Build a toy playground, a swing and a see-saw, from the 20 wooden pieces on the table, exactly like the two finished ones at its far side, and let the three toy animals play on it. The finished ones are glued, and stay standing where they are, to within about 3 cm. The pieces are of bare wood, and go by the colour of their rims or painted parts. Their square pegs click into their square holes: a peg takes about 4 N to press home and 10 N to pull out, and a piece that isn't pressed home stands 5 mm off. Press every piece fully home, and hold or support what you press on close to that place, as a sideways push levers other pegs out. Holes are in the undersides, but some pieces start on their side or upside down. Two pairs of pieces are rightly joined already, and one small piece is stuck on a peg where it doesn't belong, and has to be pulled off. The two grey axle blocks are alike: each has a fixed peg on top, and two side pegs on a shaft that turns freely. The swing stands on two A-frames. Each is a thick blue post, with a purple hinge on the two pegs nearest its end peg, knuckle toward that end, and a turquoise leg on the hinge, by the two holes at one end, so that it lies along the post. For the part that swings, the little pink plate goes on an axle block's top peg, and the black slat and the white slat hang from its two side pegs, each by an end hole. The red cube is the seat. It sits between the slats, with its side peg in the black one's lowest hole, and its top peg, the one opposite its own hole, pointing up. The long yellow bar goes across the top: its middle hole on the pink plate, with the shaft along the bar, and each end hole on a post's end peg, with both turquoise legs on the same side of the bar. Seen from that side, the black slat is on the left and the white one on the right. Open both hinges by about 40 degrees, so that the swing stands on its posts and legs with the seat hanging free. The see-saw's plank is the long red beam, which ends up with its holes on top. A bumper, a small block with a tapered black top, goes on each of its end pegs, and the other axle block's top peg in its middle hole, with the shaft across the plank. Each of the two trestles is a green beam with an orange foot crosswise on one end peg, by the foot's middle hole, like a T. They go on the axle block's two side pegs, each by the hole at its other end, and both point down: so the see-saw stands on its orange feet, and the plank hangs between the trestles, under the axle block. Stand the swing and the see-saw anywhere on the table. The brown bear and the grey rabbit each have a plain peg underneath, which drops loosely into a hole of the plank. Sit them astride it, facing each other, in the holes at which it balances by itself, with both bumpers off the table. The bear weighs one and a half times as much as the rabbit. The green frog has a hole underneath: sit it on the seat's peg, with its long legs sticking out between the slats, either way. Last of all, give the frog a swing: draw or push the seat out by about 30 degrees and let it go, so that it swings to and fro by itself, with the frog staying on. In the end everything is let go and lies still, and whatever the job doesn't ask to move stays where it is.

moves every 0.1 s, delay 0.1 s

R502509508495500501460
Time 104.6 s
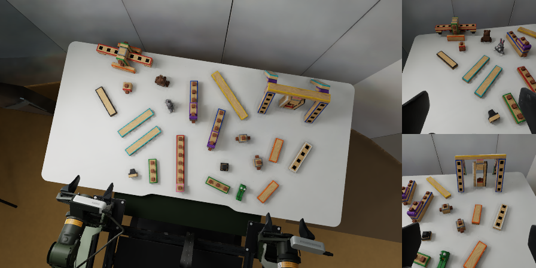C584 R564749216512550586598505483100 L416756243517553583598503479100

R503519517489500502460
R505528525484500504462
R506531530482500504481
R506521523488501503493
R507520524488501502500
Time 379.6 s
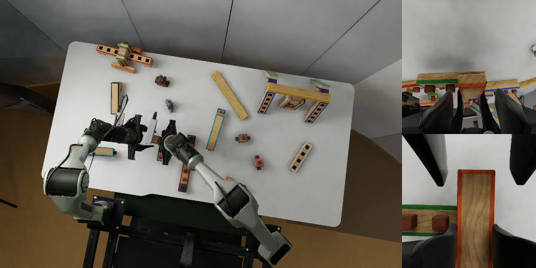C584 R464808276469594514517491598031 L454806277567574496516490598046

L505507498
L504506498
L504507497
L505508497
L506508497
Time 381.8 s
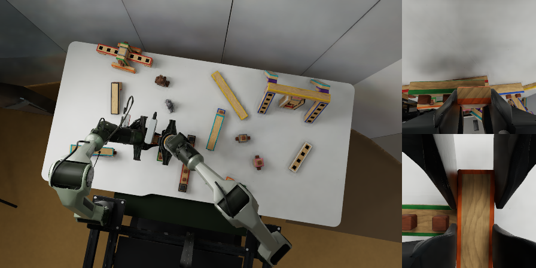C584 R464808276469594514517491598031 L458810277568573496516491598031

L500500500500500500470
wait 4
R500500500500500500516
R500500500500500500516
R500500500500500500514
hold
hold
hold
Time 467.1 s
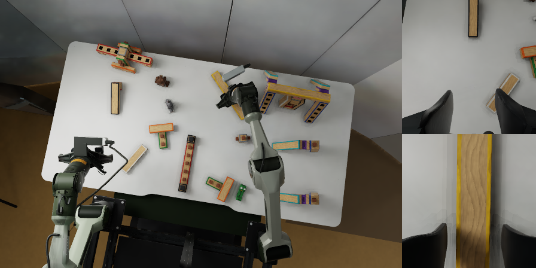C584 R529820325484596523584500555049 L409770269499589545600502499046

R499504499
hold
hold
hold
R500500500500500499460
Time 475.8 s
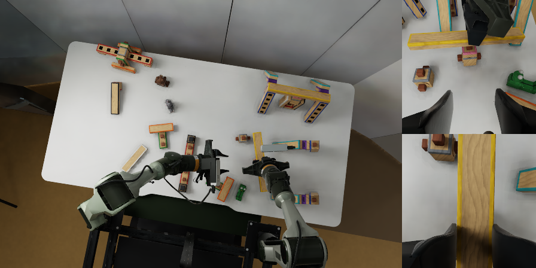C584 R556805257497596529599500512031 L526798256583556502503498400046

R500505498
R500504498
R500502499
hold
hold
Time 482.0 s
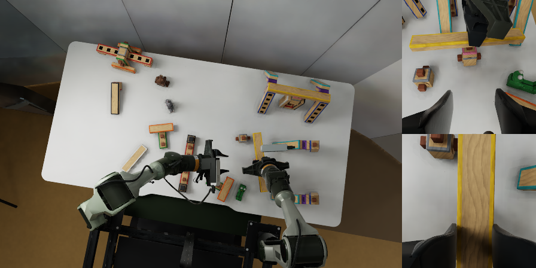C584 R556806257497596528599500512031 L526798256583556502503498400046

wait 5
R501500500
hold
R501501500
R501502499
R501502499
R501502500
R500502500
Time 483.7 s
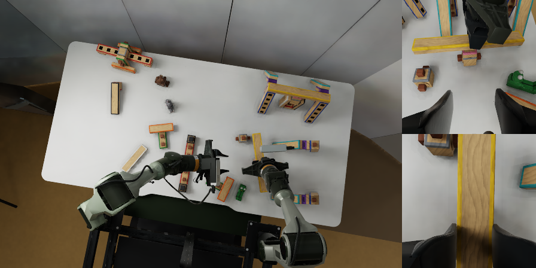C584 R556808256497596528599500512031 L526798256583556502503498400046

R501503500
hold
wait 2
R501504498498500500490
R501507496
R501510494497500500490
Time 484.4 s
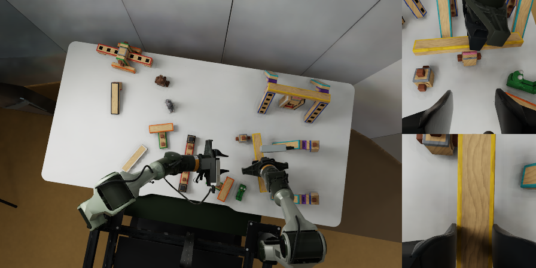C584 R556809257497596528599500513031 L526798256583556502503498400046

R501511492496500500490
R501510492496500500490
R501508492496501500490
R501508492496501500490
R501503497498501500490
R500499501501501500490
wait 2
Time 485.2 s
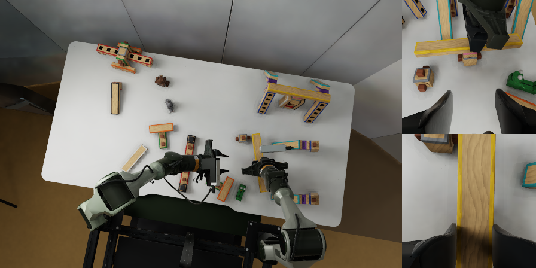C584 R556810256497596527599500513031 L526798256583556502503498400046

hold
hold
R500500500500500500516
R500500500500500500516
R500500500500500500514
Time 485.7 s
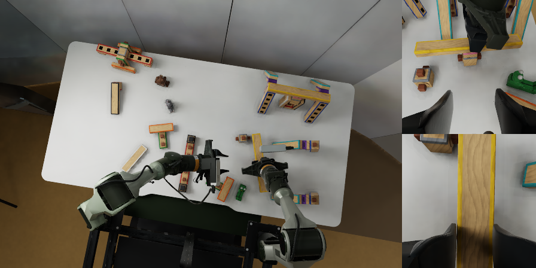C584 R556810256497596527599500512038 L526798256583556502503498400046

hold
hold
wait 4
R500508499494500500500
R499513499489499499500
R499515500487499498500
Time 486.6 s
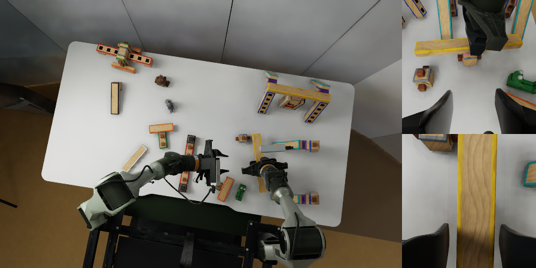C584 R556812256497597523599500512046 L526798256583556502503498400046

R499509500490500499500
R500507500492500499500
R499507500492500499500
R499507500492500499500
R499507499491500499500
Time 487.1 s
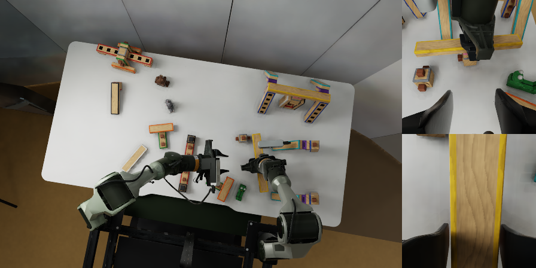C584 R556816257499599513599500512046 L526798256583556502503498400046

R499508499491500499500
R499507499492500499500
R499504499495500500500
hold
hold
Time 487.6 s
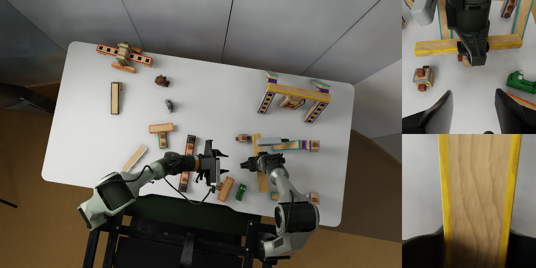C584 R556819256500600503599500512046 L526798256583556502503498400046

hold
R499498501
hold
hold
R499500500500500500460
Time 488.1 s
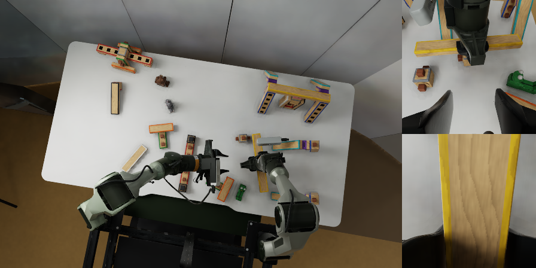C584 R556819256500600503599500512046 L526798256583556502503498400046

R499500500500500500460
R499500500500500500467
R500500500500500500469
R500500500500500500469
R500500500500500500469
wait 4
R499494500 L497496515502496500500
R499488500 L493492529503492500500
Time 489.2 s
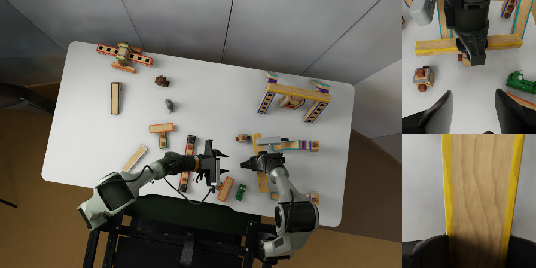C584 R556819256500600502599500513031 L526798256583556502503498400046

R499486500500499500490 L492491534504490500500
R495482502502497501490 L487492542505488502500
R491481504504495502490 L485493545506487503500
R488480504504493502490 L483492548506486503500
R491484503504495502490 L487493538505489502500
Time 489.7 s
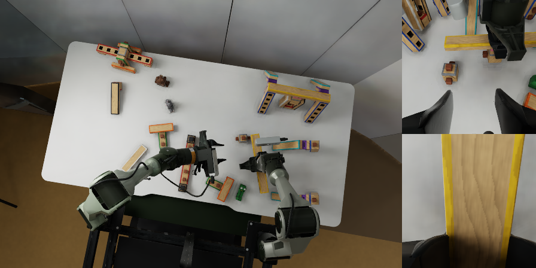C584 R554814256498600502599501517031 L521795270580557516518502402046

R490486503504494502490 L485494537504489502500
R488487503504493503490 L482494539504488503500
R485487502505491503490 L479494544504486504500
R488489501504493502490 L483494536504489503500
R488490500504493502490 L480495535503489503500
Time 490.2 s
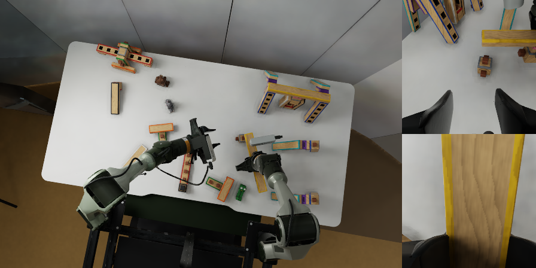C584 R549810257495600506597503525031 L514794282575559529532506405046

R487491499504492503490 L477495536503488504500
R485490499505491503490 L473495540503486505500
R488491500504493502490 L478495533502489504500
R488491500504493502490 L476496532502489504500
R487490501505492503490 L473496533501488504500
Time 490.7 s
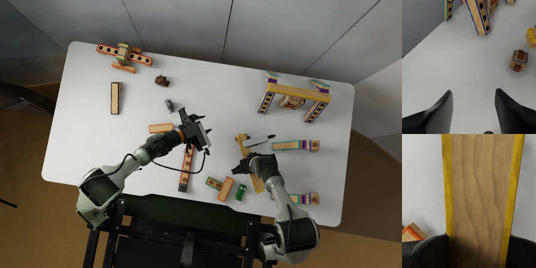C584 R544808256491599508593506535031 L505793294567562541546510412046

R485489500506491503490 L468497536501486505500
R488491500505493503490 L474496529501489504500
R488491501506493503490 L472497528501489504500
R487490502506493503490 L469497528500489504500
R485489502507491503490 L464497531500487505500
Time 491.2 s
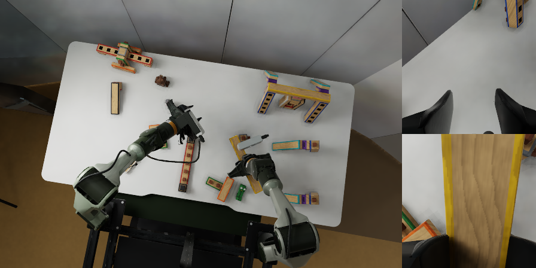C584 R538805255486599510588508546031 L493793306556565551559512420046

R489490503506493502490 L471497526500489504500
R489490502507493502490 L469498523499489504500
R488490502507493503490 L466499523499488505500
R485489501507492503490 L461499525498487505500
R488490502506494503490 L468499521499489504500
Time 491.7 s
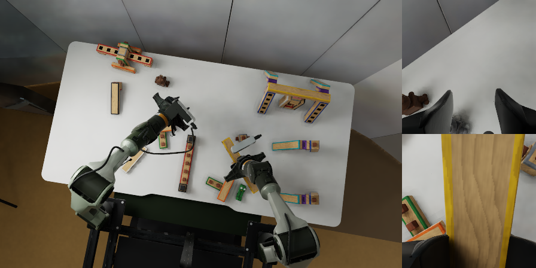C584 R533803254482598512583508555031 L482793314545569557570513429046

R488490502507494503490 L466499518498489504500
R488489501507493503490 L463500518497488505500
R486488501508491503490 L458500519496487505500
R489490502507493502490 L466500516497489504500
R489490502507493502490 L465501512496489504500
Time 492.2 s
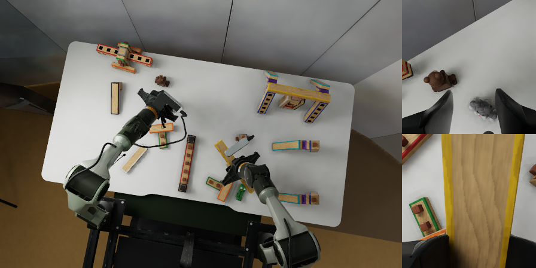C584 R528800253477596515577508564031 L467794320531573560580514441046

R488489501507493503490 L461502511495489504500
R486488500507492503490 L455503511494487504500
R489490501506494503490 L464501510495490503500
R489490500507494503490 L465503506494490503500
R488489500508493503490 L462504504493489503500
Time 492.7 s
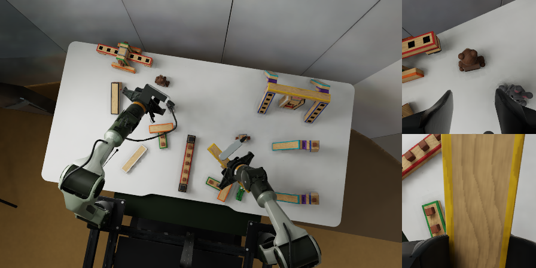C584 R523798252473595516569508571031 L452796323519579559587513453046

R486487499508492503490 L456505502491487503500
R490489501507494502490 L466503502494490502500
R490489500507494503490 L467504499493491502500
R488488499508493503490 L465506497491490501500
R486488498508492503490 L461509494489489501500
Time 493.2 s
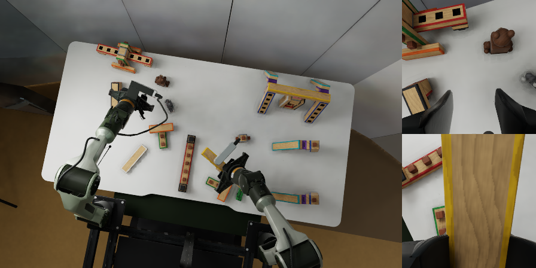C584 R518795250468593518561505579031 L437799322508585551594511467046

R485486498508491504490 L458511490488488501500
R485486498509491504490 L459513487487488500500
R486487498509491504490 L464513486487489500500
R486487497509492503490 L467515482486490499500
R487487498508492503490 L471517481486491498500
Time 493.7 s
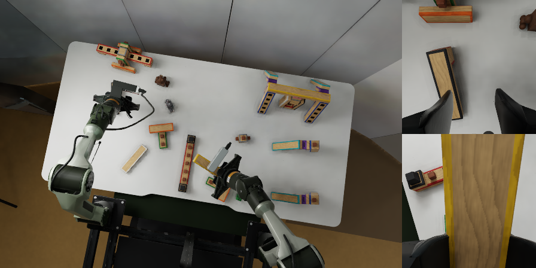C584 R512791247461590520549502587031 L422803317501592538598506482046

R489487498508493503490 L474517481486492498500
R493490500507495503490 L481515485489494498500
R494491501506497502490 L487515487491496499500
R495492502505498502490 L491515490492497499500
R496492502505498502490 L492516491493498499500
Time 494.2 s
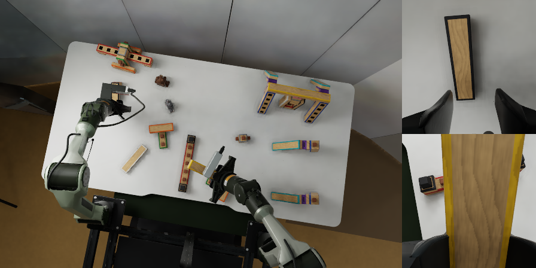C584 R508789245457588520541499591031 L415808312501596527600502491046

R497492503505499502490 L492515491493498499500
R498492503505499502490 L493513492494499499500
R498493503505499502490 L494512492494499499500
R498493503505499501490 L494512492494499500500
R498494503505499501490 L494512491494499500500
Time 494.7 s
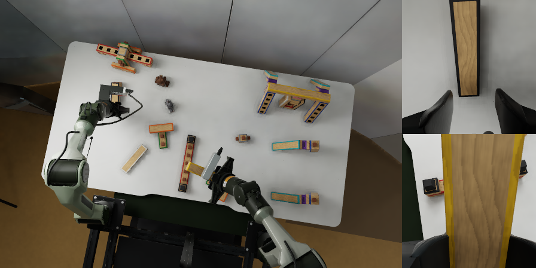C584 R507788245456587520539498592031 L413812310502597523600500493046

R498494503504500501490 L495510492495499500500
R500494504504501501490 L496508494496500500500
R500494504504501501490 L497506494496500500500
R501495505504501501490 L498506494497500500500
R501495505504501501490 L497505495497500500500
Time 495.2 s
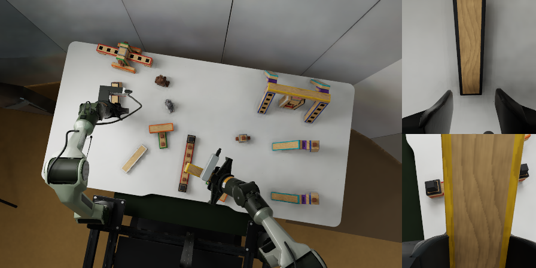C584 R506788244455587521538497593031 L412813309502598520600500494046

R502495505503501501490 L498505495497500500500
R502496504503501501490 L498505495
R501496504503501501490 L499503497
R500498503 L499502499
R500498502 L500501499
hold
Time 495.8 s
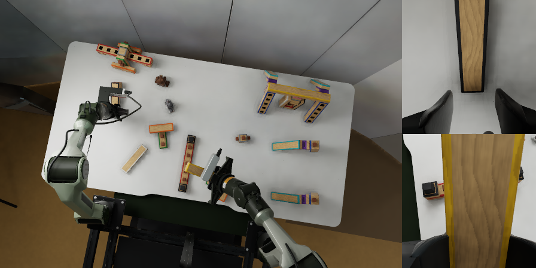C584 R506787245455586524538495592031 L411815308502598518600499494046

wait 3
L500506501
L500511502
L500514503
L500510505
L500507505
